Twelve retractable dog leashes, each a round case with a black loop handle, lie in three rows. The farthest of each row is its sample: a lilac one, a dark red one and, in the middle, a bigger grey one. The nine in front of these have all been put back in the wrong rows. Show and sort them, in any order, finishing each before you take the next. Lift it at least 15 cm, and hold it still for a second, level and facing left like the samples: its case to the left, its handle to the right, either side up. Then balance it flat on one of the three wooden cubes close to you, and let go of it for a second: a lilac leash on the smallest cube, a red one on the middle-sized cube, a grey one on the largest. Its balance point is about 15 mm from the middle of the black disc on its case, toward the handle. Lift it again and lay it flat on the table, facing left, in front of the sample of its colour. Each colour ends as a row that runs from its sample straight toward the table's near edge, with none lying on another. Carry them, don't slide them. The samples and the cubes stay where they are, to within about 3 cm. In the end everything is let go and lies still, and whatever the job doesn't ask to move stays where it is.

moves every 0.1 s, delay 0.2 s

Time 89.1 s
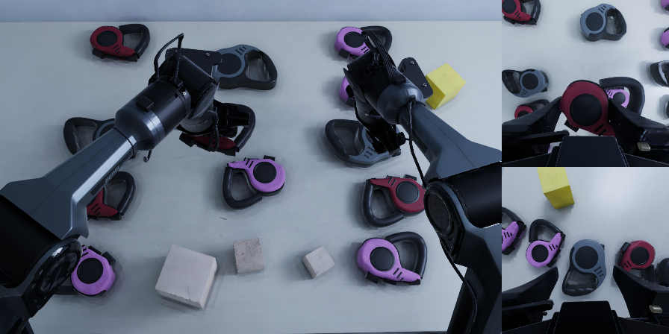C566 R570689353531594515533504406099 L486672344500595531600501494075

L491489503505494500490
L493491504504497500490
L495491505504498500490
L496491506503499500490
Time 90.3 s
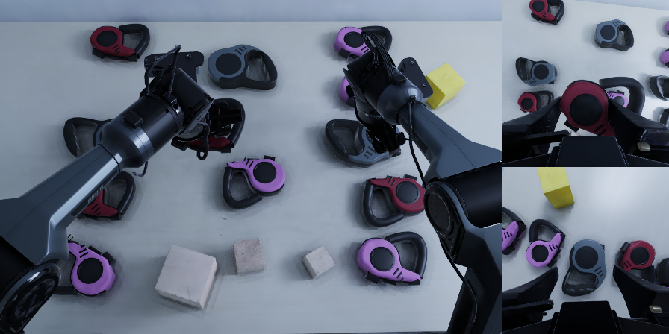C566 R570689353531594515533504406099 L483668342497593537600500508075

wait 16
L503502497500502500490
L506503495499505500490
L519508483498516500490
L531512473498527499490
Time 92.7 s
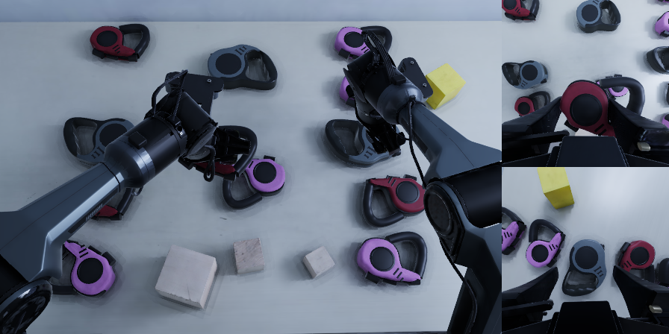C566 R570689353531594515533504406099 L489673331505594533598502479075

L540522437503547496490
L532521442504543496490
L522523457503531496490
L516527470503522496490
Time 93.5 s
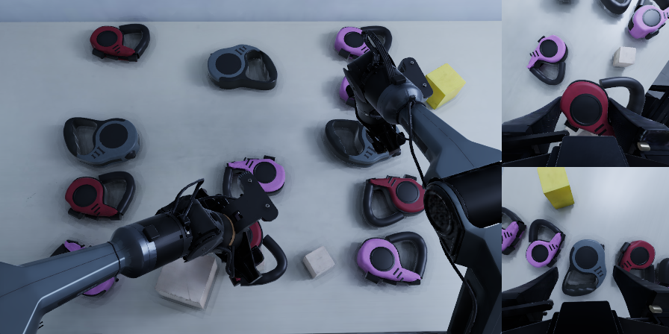C566 R570689353531594515533504406099 L503690299530593520553501415075

L506514499
L505509499
L505506498
L505505498
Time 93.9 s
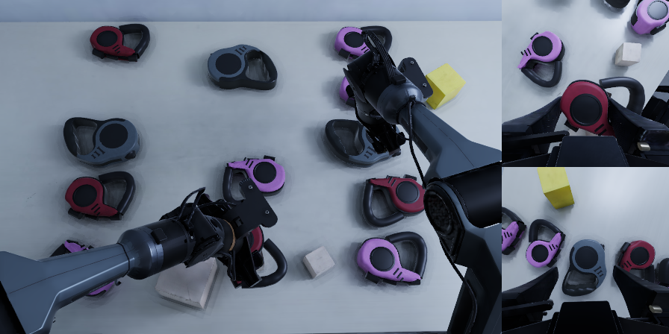C566 R570689353531594515533504406099 L503695299531593521552501415075

L504505498
L504505498
L504505498
L503503498
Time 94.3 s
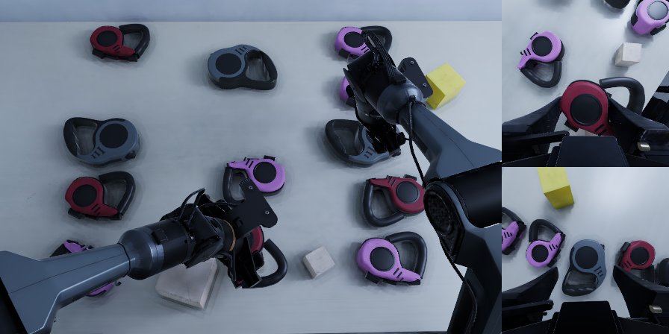C566 R570689353531594515533504406099 L503695299532593521552501415075

L502502499499500500525
L501501500500500500525
L501500500500500500521
hold
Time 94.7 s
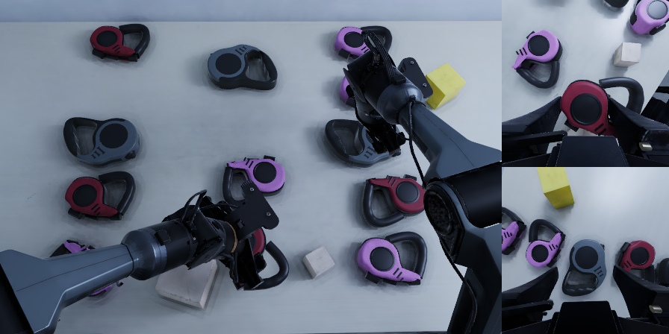C566 R570689353531594515533504406099 L504696298532593520552500415086

hold
hold
hold
hold
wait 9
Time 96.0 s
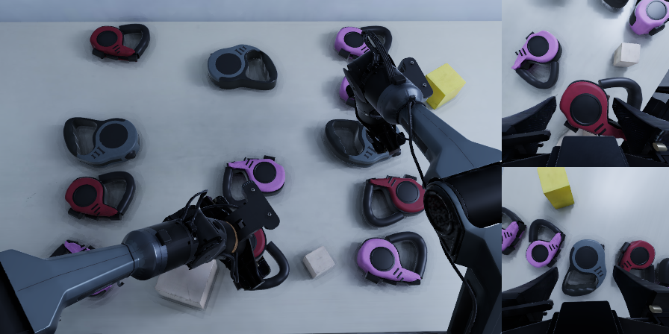C566 R570689353531594515533504406099 L505696298532593520552500415098

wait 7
L500500500500500500460
L500500500500500500460
L500500500500500500460
L500500500500500500460
L500500500500500500460
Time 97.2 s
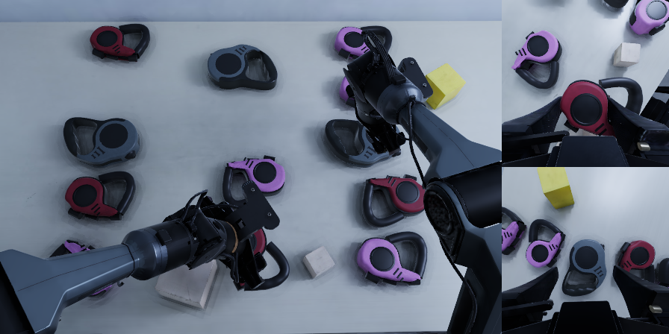C566 R570689353531594515533504406099 L505696298532593520552500415075

L500500500500500500460
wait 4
L499496501
L499493501
L498479502
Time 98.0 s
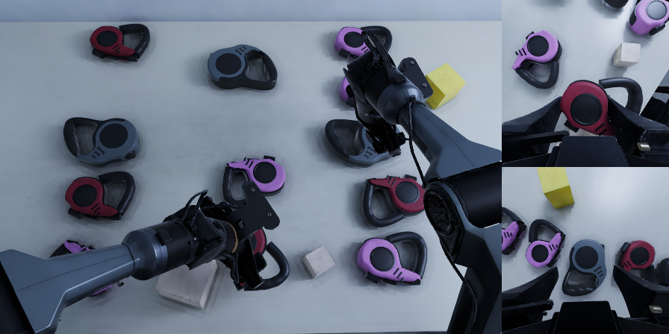C566 R570689353531594515533504406099 L505696298532593520552500415075

L499465503
L500457509502498499490
L500455515502496498490
L495466532502491498490
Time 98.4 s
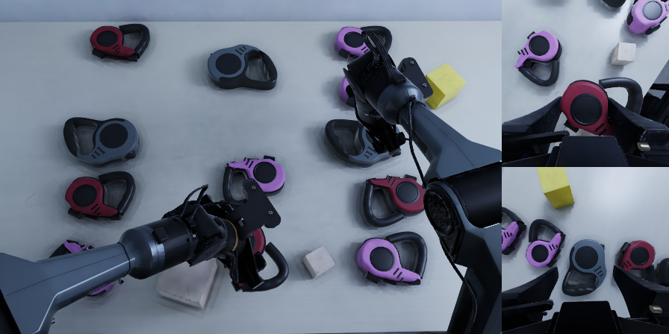C566 R570689353531594515533504406099 L504692297530594518552500415075

L492476546502487498490
L486486560502482498490
L482494568502480499490
L475499571501479499490
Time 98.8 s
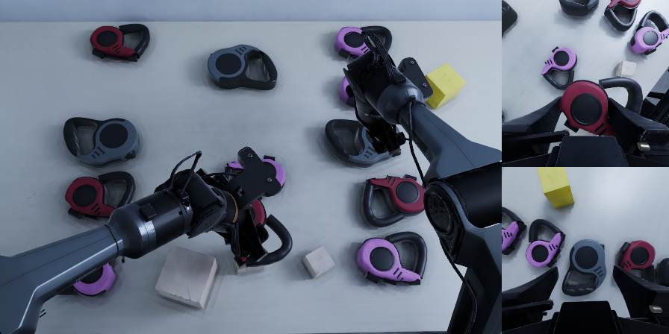C566 R570689353531594515533504406099 L504682308529593522560500420075

L470499572501479499490
L464500571501479498490
L460500569502479498490
L453502567502479499490
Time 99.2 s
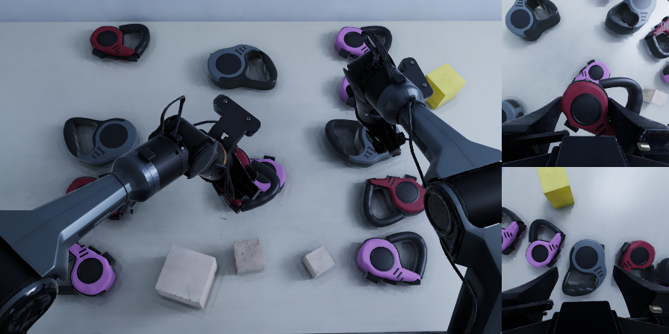C566 R570689353531594515533504406099 L497683331524593528577500437075

L449502565502479499490
L443503562502479499490
L439504559502479499490
L433505555502479499490
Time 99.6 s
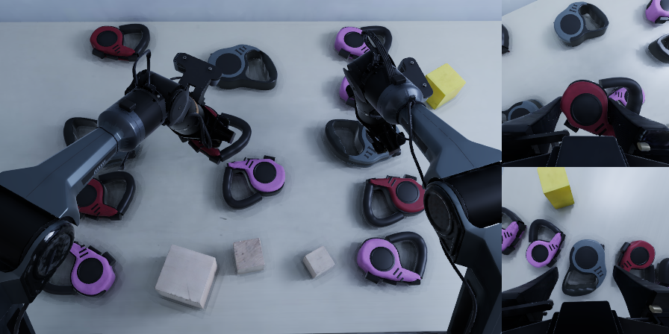C566 R570689353531594515533504406099 L483685353517593534590499457075

L430505552502479499490
L425506547502479499490
L421507544503479499490
L422508537503480499490
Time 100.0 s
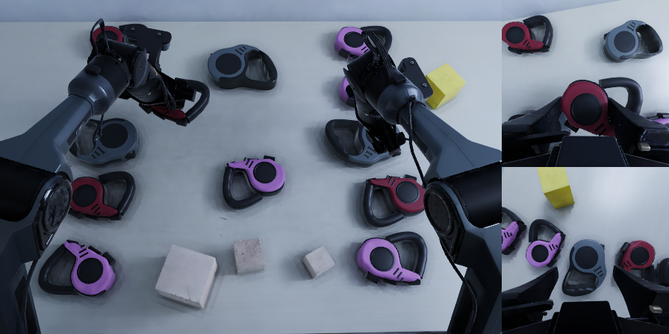C566 R570689353531594515533504406099 L462689372509593537598498480075

L424509531503481500490
L440516522502485500490
L455522516502489500490
L474526510502494500490
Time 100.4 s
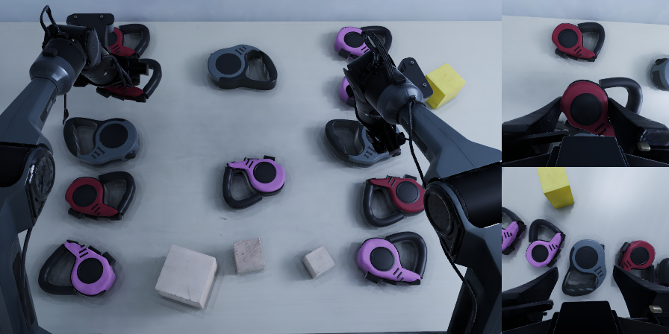C566 R570689353531594515533504406099 L438695384501592538600498503075

L489525509504498500490
L497518508504500500490
L498514506504500500490
L498507505503500500490
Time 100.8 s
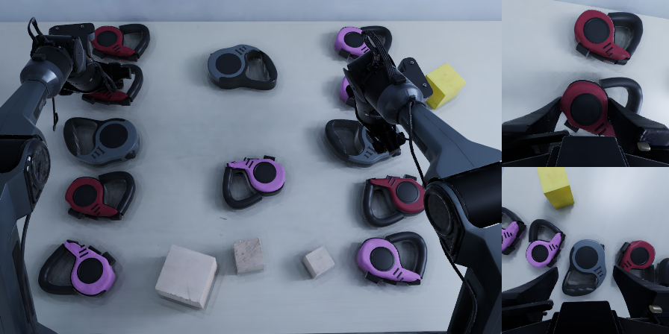C566 R570689353531594515533504406099 L429705386498593537599498510075

L498502504503500500490
L498497504503500500490
L498497503
L499497503
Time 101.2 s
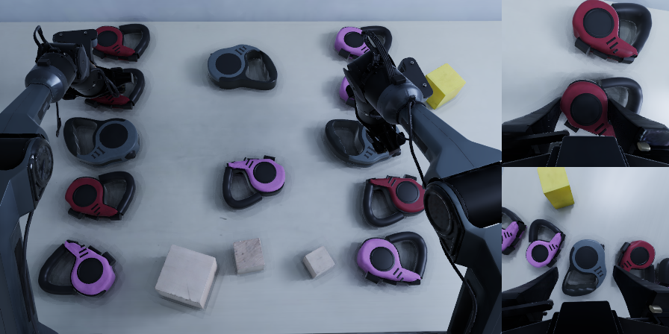C566 R570689353531594515533504406099 L429709387498592538599497510075

L498497503
L499497502502500501526
L499497501501500500526
L499498501501500500521
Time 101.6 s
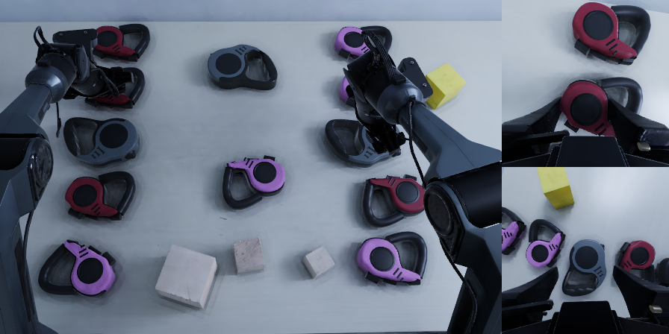C566 R570689353531594515533504406099 L429709387498592539599497510076

L499498500
L500498499
L501498499
L500498500
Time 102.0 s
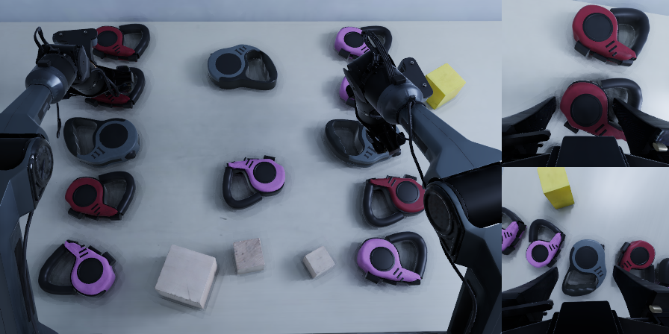C566 R570689353531594515533504406099 L429709387498592540599497510098

hold
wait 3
R500501500 L501496498
R501501500499499500500 L502492497
R505508501498499499500 L503479490
